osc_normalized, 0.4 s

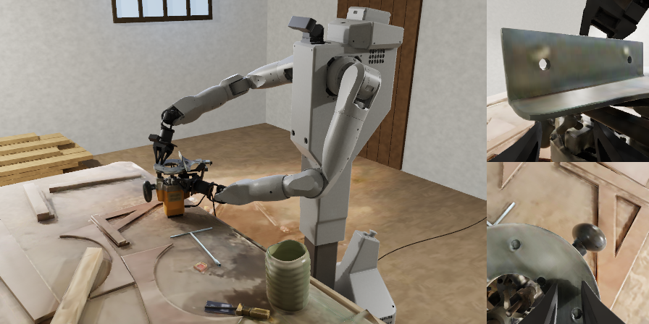R 683 -303 266, 37 36 -86, 71 -70 1, 21. L 614 -216 207, 75 -63 23, -64 -77 -1, 44. Camera 1022 1690 990, -33 -88 -34, -94 35 0

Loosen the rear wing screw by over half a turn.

[0.000, 0.000, 0.000, 0.000, 0.000, 0.000, 0.55, 0.000, -0.009, 0.016, -0.038, -0.052, 0.219, 0.99]
